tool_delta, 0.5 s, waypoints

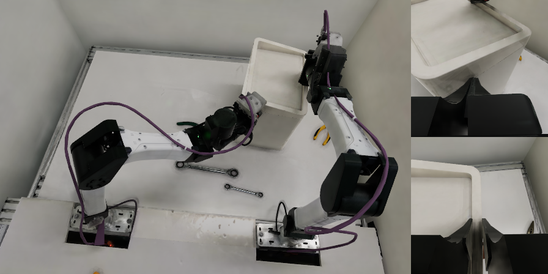R 351 631 581, 19 40 90, 98 -1 -20, 15. L 179 651 427, 75 7 66, 66 -2 -75, 0. Camera 896, 2 89 46, 100 -2 0

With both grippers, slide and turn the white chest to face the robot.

R505475513474498513485 L507418512506503502500
